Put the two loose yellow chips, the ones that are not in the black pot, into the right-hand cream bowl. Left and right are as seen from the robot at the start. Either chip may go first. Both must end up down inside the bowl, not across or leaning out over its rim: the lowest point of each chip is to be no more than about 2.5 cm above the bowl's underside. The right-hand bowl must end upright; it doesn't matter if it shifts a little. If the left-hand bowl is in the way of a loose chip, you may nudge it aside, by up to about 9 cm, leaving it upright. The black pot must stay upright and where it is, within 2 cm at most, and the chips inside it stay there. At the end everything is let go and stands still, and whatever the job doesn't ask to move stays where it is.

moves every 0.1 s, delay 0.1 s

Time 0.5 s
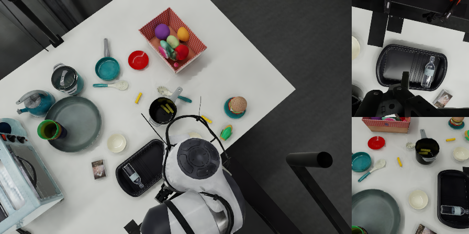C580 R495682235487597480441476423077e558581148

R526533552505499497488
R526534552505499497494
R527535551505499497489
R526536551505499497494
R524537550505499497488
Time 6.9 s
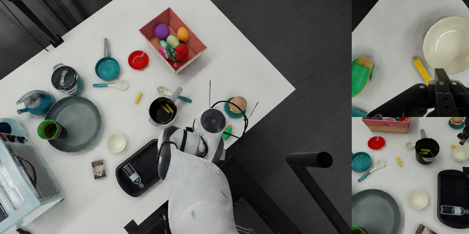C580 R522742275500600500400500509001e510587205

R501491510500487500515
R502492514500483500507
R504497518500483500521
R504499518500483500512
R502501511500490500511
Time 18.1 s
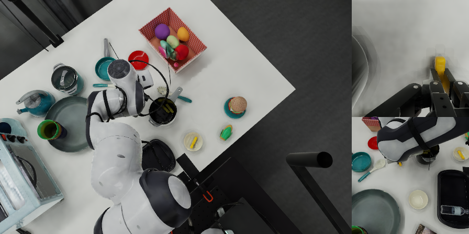C580 R454753318500600500410500543011e480625220

R512446488
R523456480
R530466475
R540481468
R544488464
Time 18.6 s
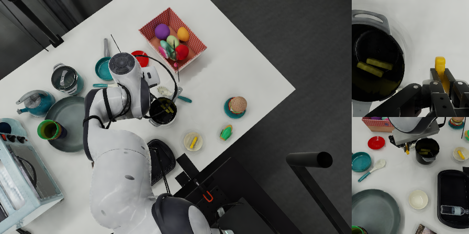C580 R463731310500600500410500543011e487605211

R549496458500501499490
R551499457
R552500457
R552499457
R552500457
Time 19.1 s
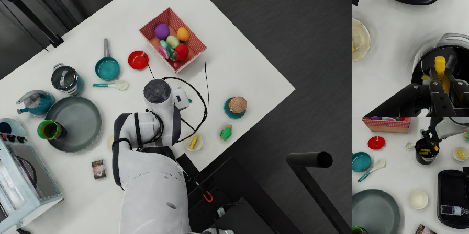C580 R488730289501600499410501545011e500590201

R552501458
R547512462
R542521465
R526529479
R512532490
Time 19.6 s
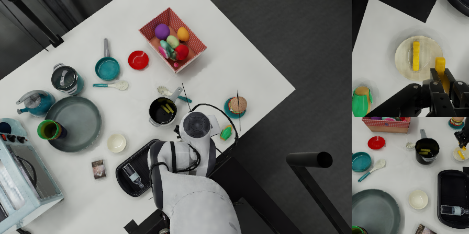C580 R512735269501600499410501544011e513582195

R501520500
R500508502
R499496502
R500497499
R502501498
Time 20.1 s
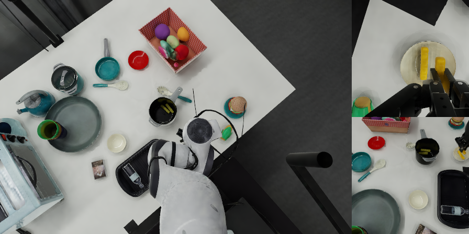C580 R513741269500600500410500544011e509585200

hold
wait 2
R500507501
R499514501
R499518501
R499517501
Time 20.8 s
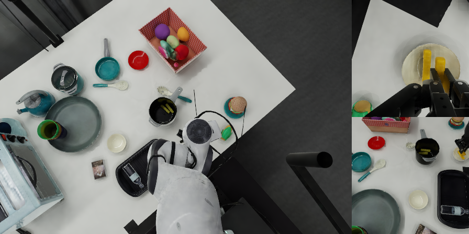C580 R513745268501600499410501544011e507587202

R499511501
R500508501
R500504501
hold
hold
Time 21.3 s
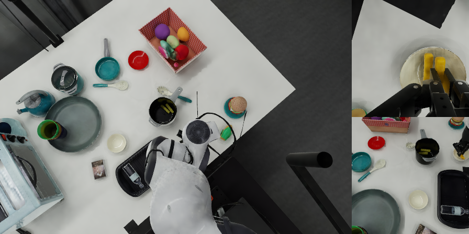C580 R513750268501600500410501544011e505590207

hold
R499500500500501501514
R499499500500501501513
R500499500500500500513
R500499500500500500505
